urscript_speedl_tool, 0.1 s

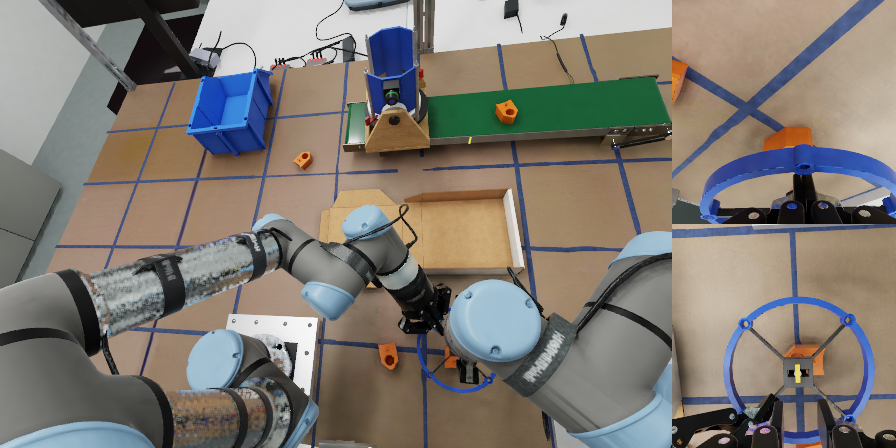R 78 680 66, 0 100 0, -10 0 -100, 26. L 49 770 103, 37 82 -44, 77 0 64, 3. Camera 859, -20 89 42, 98 22 0

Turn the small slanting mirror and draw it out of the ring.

speedl(in_tool([0.000, 0.000, 0.000, 0.00, 0.00, 0.00]), a=5) # right
rq_move(180) # right
speedl(in_tool([0.000, 0.000, 0.000, 0.00, 0.00, 0.00]), a=5) # left
rq_move(254) # left
